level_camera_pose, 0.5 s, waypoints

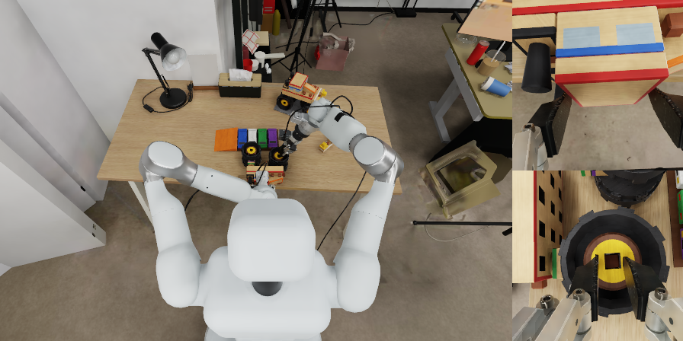R 101 1080 794, -44 90 1, 3 1 100, 24. L 16 1126 652, -1 81 59, 100 1 0, 63. Camera 1177, 0 84 55, 100 1 0
R525770448456590501503501600024 L504781413499581559600501500063

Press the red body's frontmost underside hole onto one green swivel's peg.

R530762436456590502503499600024 L504781412499580560600501501053
